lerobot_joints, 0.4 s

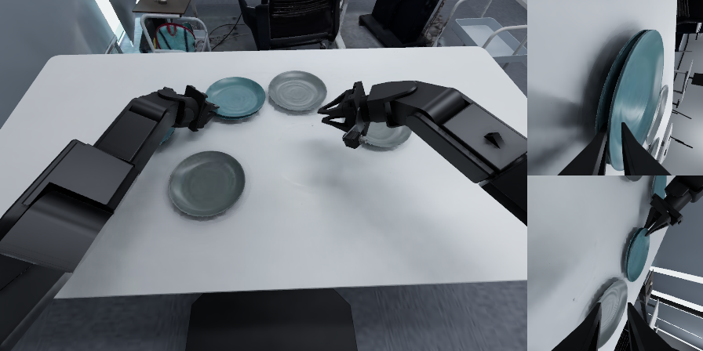R joints -39 35 47 -84 59 29 -38, 625 -118 107, 35 76 -54, 23 49 84, 25. L joints 37 -20 -31 60 106 30 -29, 725 170 30, 62 -50 -60, 46 -38 80, 13. Torso joints 74. Base. Camera 219 27 518, 50 0 -86, 0 -100 0
{"right_j1.pos": -39.3, "right_j2.pos": 35.1, "right_j3.pos": 47.5, "right_j4.pos": -84.2, "right_j5.pos": 59.3, "right_j6.pos": 29.4, "right_j7.pos": -37.9, "right_grip.pos": 25, "left_j1.pos": 37.3, "left_j2.pos": -20.0, "left_j3.pos": -30.9, "left_j4.pos": 60.0, "left_j5.pos": 105.7, "left_j6.pos": 30.3, "left_j7.pos": -29.2, "left_grip.pos": 13, "t1.pos": 74.2, "forward.pos": 0.0, "left.pos": 0.0, "turn_left.pos": 0.0}

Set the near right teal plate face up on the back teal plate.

{"right_j1.pos": -39.3, "right_j2.pos": 35.1, "right_j3.pos": 47.5, "right_j4.pos": -84.2, "right_j5.pos": 59.3, "right_j6.pos": 29.4, "right_j7.pos": -37.9, "right_grip.pos": 25, "left_j1.pos": 35.4, "left_j2.pos": -22.9, "left_j3.pos": -29.9, "left_j4.pos": 68.2, "left_j5.pos": 107.0, "left_j6.pos": 35.4, "left_j7.pos": -29.2, "left_grip.pos": 16, "t1.pos": 74.2, "forward.pos": 0.0, "left.pos": 0.0, "turn_left.pos": -0.1}
